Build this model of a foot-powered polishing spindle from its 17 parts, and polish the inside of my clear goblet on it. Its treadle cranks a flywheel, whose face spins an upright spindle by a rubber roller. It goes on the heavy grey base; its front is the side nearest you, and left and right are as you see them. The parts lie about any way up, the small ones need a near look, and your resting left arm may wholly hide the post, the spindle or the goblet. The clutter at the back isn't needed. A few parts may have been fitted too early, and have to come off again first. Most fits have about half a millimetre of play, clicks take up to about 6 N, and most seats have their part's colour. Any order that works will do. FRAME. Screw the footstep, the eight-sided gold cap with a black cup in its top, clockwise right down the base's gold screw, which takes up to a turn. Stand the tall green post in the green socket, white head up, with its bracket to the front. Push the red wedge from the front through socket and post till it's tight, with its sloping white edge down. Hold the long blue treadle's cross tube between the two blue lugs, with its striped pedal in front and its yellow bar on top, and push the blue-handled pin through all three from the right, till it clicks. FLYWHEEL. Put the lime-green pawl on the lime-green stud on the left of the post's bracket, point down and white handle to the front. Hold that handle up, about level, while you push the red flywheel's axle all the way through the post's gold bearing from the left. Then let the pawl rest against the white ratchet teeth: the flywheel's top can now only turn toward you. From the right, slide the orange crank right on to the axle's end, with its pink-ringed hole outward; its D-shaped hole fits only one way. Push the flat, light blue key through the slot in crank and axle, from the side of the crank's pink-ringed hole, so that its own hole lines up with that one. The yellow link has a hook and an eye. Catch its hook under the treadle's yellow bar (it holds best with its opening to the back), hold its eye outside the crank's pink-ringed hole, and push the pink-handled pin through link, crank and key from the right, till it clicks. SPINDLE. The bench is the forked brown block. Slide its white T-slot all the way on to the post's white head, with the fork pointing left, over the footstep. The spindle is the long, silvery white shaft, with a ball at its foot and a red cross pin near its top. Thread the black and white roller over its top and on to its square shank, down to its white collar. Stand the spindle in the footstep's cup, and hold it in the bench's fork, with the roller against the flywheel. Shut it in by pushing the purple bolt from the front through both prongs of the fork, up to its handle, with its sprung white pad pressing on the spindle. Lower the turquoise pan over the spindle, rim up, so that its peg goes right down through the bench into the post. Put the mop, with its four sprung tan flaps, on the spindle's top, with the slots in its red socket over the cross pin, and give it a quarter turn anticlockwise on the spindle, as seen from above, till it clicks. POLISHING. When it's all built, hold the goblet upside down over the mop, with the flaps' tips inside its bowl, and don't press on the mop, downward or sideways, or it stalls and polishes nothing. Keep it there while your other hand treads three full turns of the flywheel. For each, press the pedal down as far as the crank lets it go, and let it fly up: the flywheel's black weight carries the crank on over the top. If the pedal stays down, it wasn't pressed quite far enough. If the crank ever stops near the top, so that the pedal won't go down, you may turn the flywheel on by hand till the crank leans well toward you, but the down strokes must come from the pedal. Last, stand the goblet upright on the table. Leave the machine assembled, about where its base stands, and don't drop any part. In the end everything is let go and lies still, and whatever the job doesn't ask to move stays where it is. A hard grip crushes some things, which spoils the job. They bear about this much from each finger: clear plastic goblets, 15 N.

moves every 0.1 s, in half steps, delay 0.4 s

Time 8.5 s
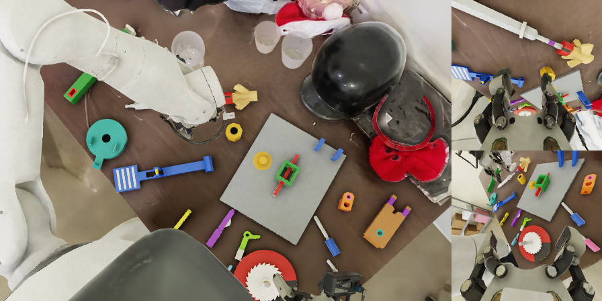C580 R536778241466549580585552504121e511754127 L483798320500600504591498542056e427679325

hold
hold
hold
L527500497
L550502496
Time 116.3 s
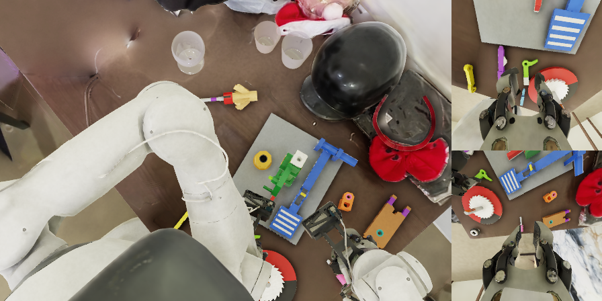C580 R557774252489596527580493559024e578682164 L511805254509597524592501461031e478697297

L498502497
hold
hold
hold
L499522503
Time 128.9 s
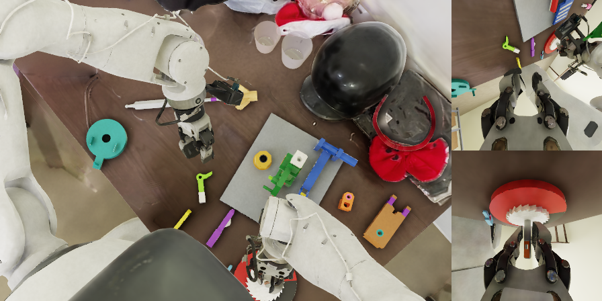C580 R522806230489587452597500477016e563694219 L487779296517580442565447446020e416676325

R501486497
R501470497
R500460500
R499460503
R499474503
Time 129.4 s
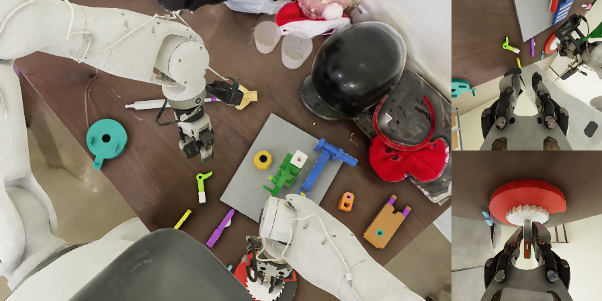C580 R522806230489587451597500477015e563694219 L487779296517580442565447446020e416676325

R499488503
R499496503
hold
hold
hold
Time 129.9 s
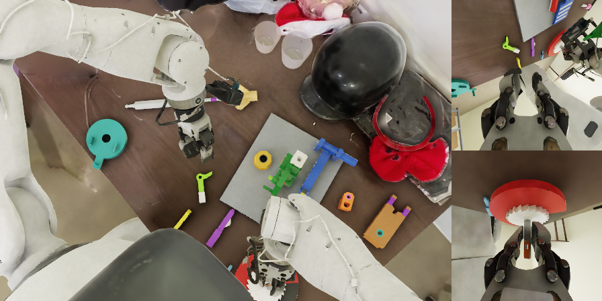C580 R522799229489587451597500477015e564689217 L487779296517580442565447446020e416676325

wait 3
R506486506508492497490 L521480498504500499507
R514472510515486497490 L541458497507502500507
R515464512518482498490 L555444497509504496505
R512474507512488499490 L538462499506502498500
R513474508512488499490 L538464499506502498500
R518472512515484497490 L547456498509502499500
R519466514519482497490 L558446497512504497500
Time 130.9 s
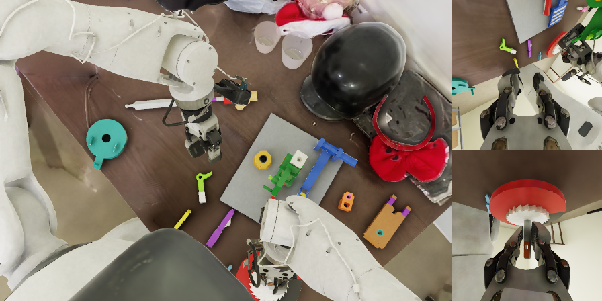C580 R524795231493590456599500483015e564685215 L492774295517581445565449444027e419674324

R511476509513488498490 L538464499508502497500
R513478508512490499490 L539466498508502497500
R518476512515486497490 L549462498511502498500
R520470516518484495490 L563452497512504497500
R512478511513488498490 L540468500509502499500
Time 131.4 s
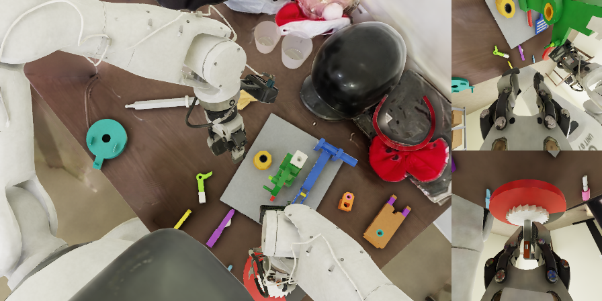C580 R527788234499594467600499496015e565676210 L503763295517585450563452439027e425668322

R514480510513488498490 L542470498509502496500
R519476514515484497490 L554468498512502497500
R522472514517482496490 L567460496516504494500
R517482511512490497490 L547472498512502497500
R516482509512490497490 L547476498511500498500
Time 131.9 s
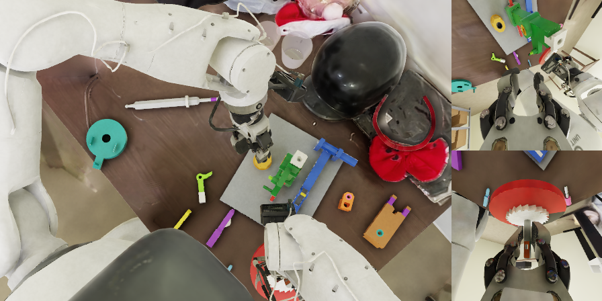C580 R531782236504598479600497507015e566669203 L515755294517588457561456434027e433663319

R520480513515484497490 L558474497514500496500
R523476516518484495490 L570470494516502494500
R517484511512490497490 L548478497511502495500
R514484510512488497490 L548484497511502495500
R520482516517486496490 L561486498514500496500
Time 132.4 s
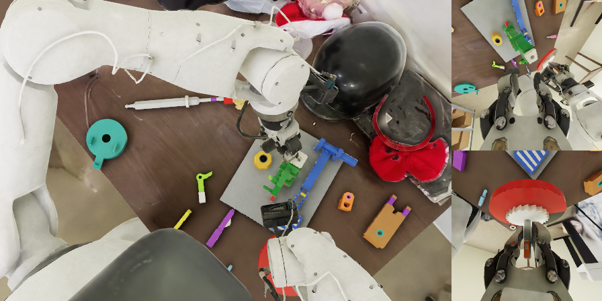C580 R535777240508599492598493520015e566664197 L528748294519592466559462429027e442660314

R523478516518484495490 L574484492516502494500
R517486511512490497490 L550490496511502498500
R515486512512490497490 L550496496509500499500
R520484516515484497490 L563498497511500498500
R523482516517484496490 L572498493512502497500
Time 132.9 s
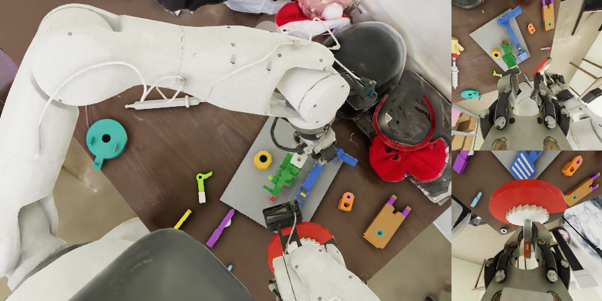C580 R540772243512599507594487530015e567660189 L543743292522595477556468423027e453658307

R517488511512490497490 L550498496508500497500
R518484517518486495490 L521500498
R529478526526478492490
R533476528528476491490
R532480527527476490490
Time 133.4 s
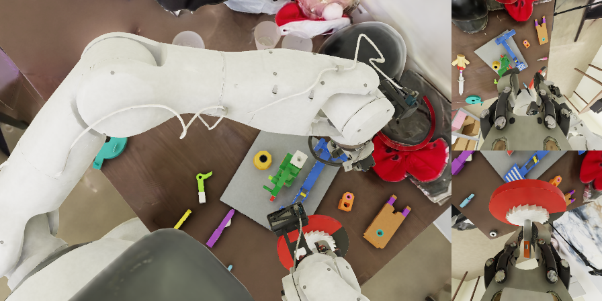C580 R544768247513597520590480539015e567658180 L558741291524596485554474420027e465660299

R530484528527476490490
R529486529527476490490
R528488527527476490490
R525490527526476488490
R523494528524476489490
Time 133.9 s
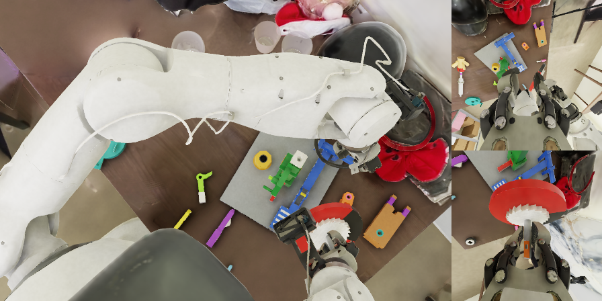C580 R551763254514589544578463550015e568658169 L560741290525596486554474420027e467661298

R523494531526476488490
R522498529524478486490
R516502528524478486490
R512504528524476486490e516530502
R508506526523476485490e516530506
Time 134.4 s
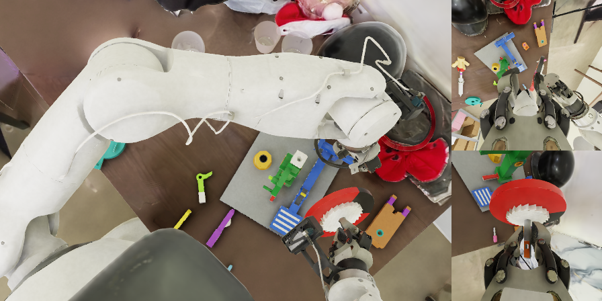C580 R557759262510574567560442555015e569662162 L560741291525596486554474420027e467661298

R504508514513488491490
R501508512510488493490
R498504518515484490490
R501506516515486490490
R500506507507492496490
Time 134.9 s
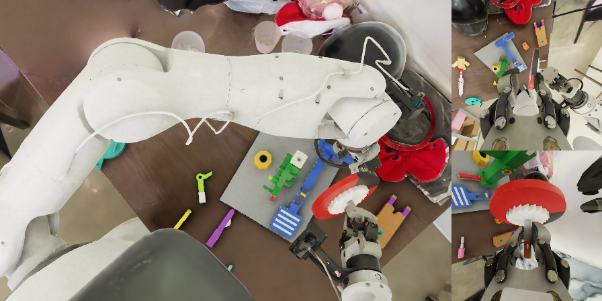C580 R560759269503557582539423551015e572667163 L560741291525596486554474420027e467661298

R497504507506492494490
R496502512509488492490
R494504513512488492490
R496504512512488492490
R494504509508490494490
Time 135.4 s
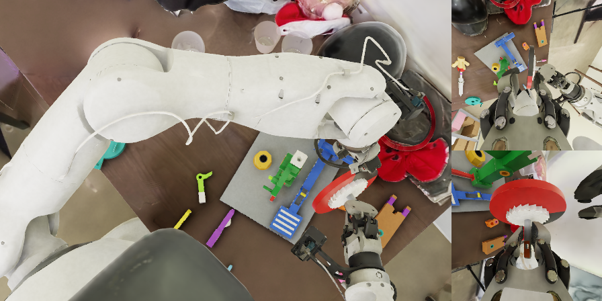C580 R561759273499548588529416546015e574670166 L560741291525596486554474420027e467661298

R496502505
R495498503
R497496502
R497498502
R497498502
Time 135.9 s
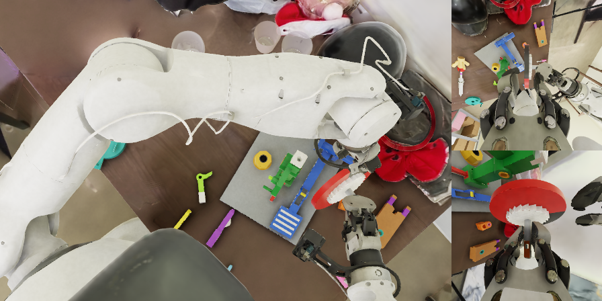C580 R560760275494542591520411542015e575673169 L560741291525596486554474420027e467661298

R497498502
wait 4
L503520501
L506534498
L505532497
L506524498
L507520500
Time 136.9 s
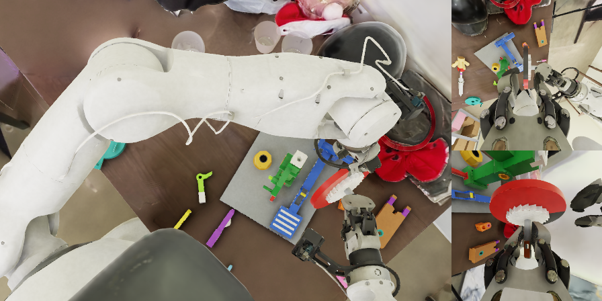C580 R560760276493541591519411541015e575673169 L560742291525596486554474420027e467662298

L506520498
L505516497
L506516498
L504510499
L504510499
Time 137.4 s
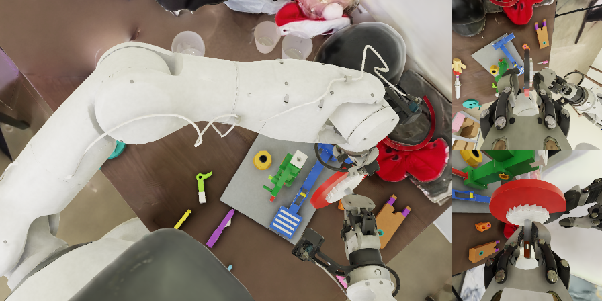C580 R560760276493541591519411541015e575673169 L561749290524596486555474420027e469665298

L504510499
L503512498
L503508501500502500472
L503502501500502500472
L501500502500500500485
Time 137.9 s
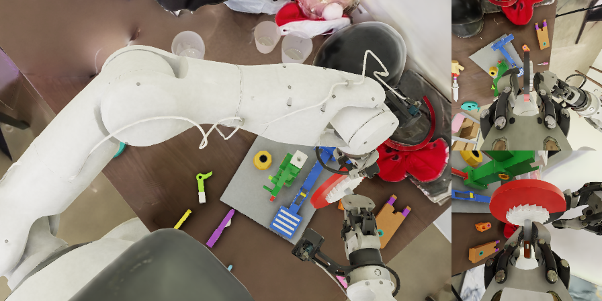C580 R560760276493541591519411541015e575673169 L562752289524596486555474420027e471667298

L500500500502500499488
L500500500502500499488
L500498500500500500488
hold
hold
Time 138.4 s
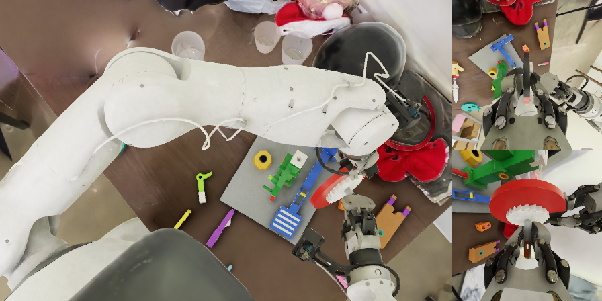C580 R560760276493541591519411541015e575673169 L562753289524596486554474420013e471668298

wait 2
R502500499500500500514
R502500499500500500510
R502500499499500498508
R501504497
R499504498
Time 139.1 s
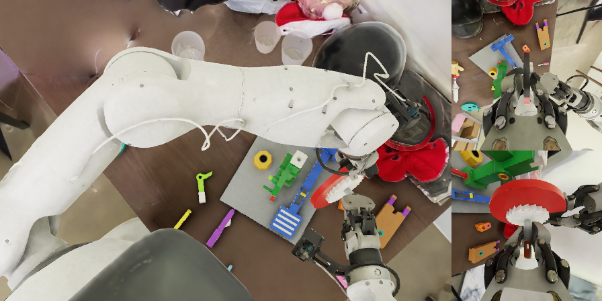C580 R560760276493541591519411541016e575673169 L562753289524596486554475420013e471668298

R499504498
R499504498
hold
hold
hold
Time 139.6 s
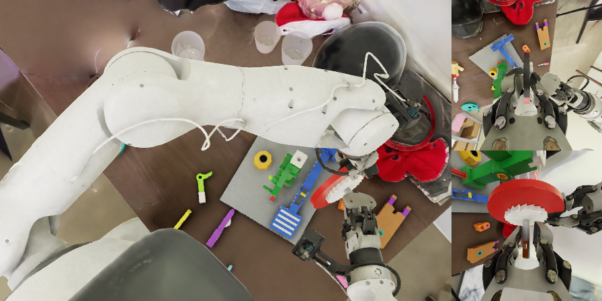C580 R560760276493541591519411541024e575672168 L562753289524596486554475420013e471668298

hold
R489488476
R480476451
R495456456493510507500
R516444470486518514500
R517434493485520517505
R511440502483524518505
R492446513484524515500
R475454517484522515500
R454464518482522517500
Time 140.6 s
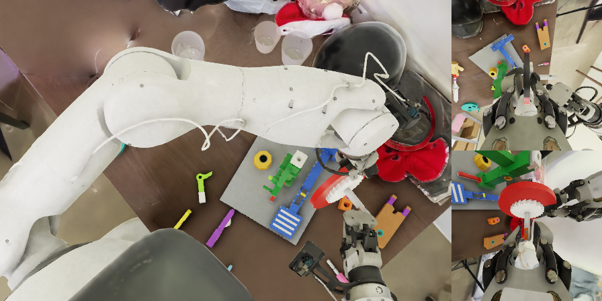C580 R559753267497550587530417548025e570666158 L562753289524596486554475420013e471668298

R445468522481522518500
R430480525482520517500
R428488526483520514500
R446496517487512509500
R450500519491510508500
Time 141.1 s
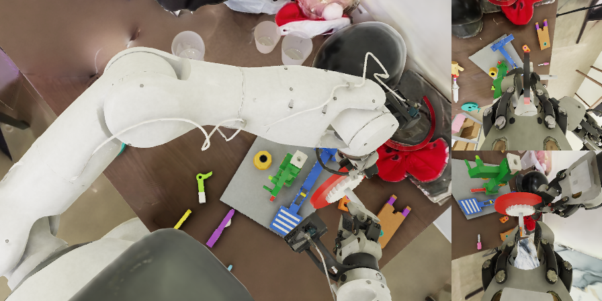C580 R556744268507563577553432551028e566658156 L562753289524596486554475420013e471668298

R442506522489518512500
R439506521489514512500
R437514520489512512500 L489474505497498502490
R437522520489516512500 L475448509494496502490
R430526520486516512500 L472434516493494500490
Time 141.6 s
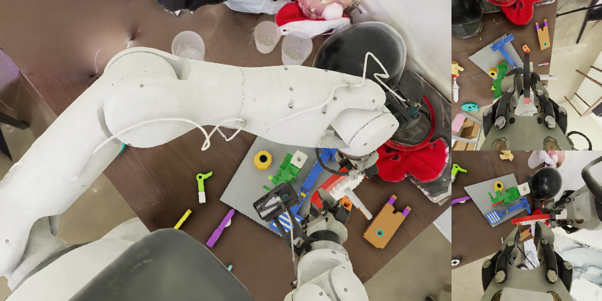C580 R540743273511576564571449549028e563652173 L562753289524596486554475420013e471667298

R457514514493508507500 L482460509
R460520512494506506500 L481464508497498502490
R453534512492512510500 L468456509494496506490
R437542513489514512500 L466440518495494503490
R458526509493508507500 L477460513
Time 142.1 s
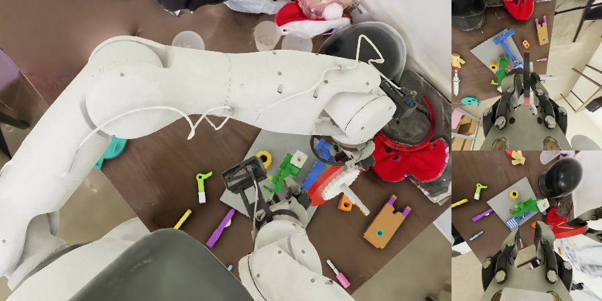C580 R525748277511584553582463543028e559652192 L558744291523596483557472422013e466663300

R459530508493506507500 L473466513498494504490
R457544507491512508500 L462462515498492508490
R447554507491512511500 L459450525500492507490
R463534505494508509500 L472466516501494504490
R466536503494508506500 L468474521502494506490
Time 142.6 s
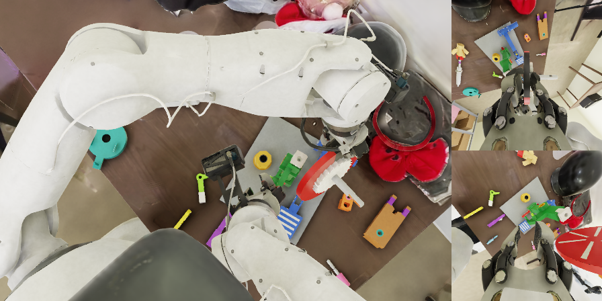C580 R514756279509588546588471537028e557657205 L551734293521596480560471426013e460657301

R463548503493512507500 L453474527501492509490
R454562499489510509500 L447466535504488509490
R469540501494506506500 L465478523504492507490
R473542499494508506500 L463492524504492507490
R470554498493510507500e477534534 L450500533507488510490
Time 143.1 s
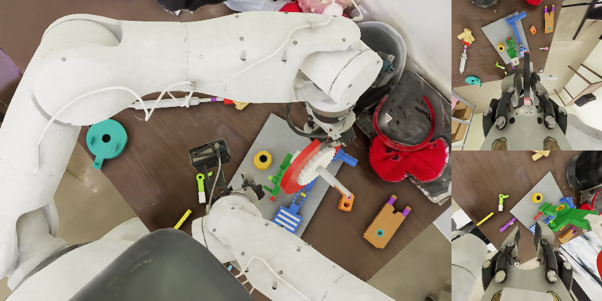C580 R505767280508592539593480530028e554666217 L542725298515597480566475429013e455651301

R463566495491510508500e472540540 L442498543508486512490
R479542497495506503500 L462498525504492507490e483480489
R481544496495508503500 L466516525504492507490e489484491
R475556495493510504500 L460534534508490509490
R469568489490510507500 L453542538508488512490
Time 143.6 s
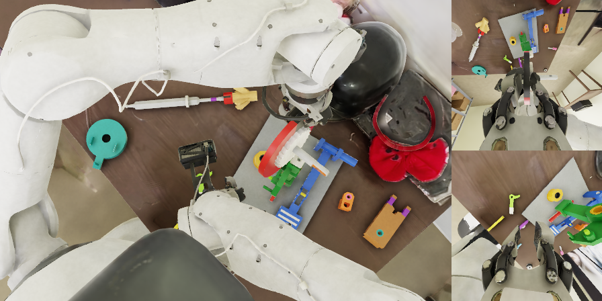C580 R497779279504594533596487524028e551675225 L532721304510598485574482435013e448647302

R479546494494506506500e479526519 L468528524504492507490
R482546495496508505500e478524517 L478536517503494505490
R482556495495508503500 L478552517503494505490e504504502
R475568488492510506500 L473566520504492507490e507506503
R482546491493506504500 L478546514504494507490
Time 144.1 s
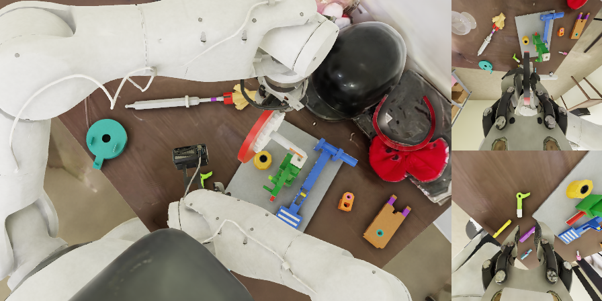C580 R490794277502597526598494517028e546687232 L521727312504600491580492441013e444644301

R493518497 L484548508502496506490
L487564509501496504490
L481576508499494506490
L483576504499496506490
Re491488504 L489576502499498506490e528524506
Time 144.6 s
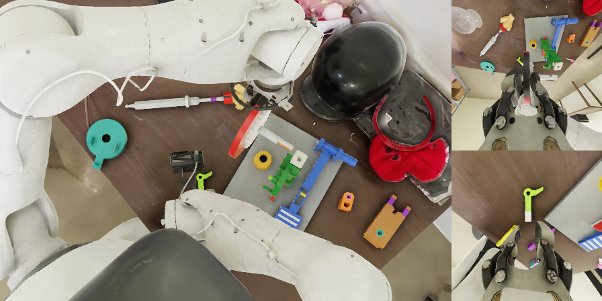C580 R485806275500598521599498512028e542696235 L516737317501600495584497445013e444646303

Re489486505 L490572499499498506490e530522502
R503498505 L492546503
L496538501499498503490
L499538498
L496538498
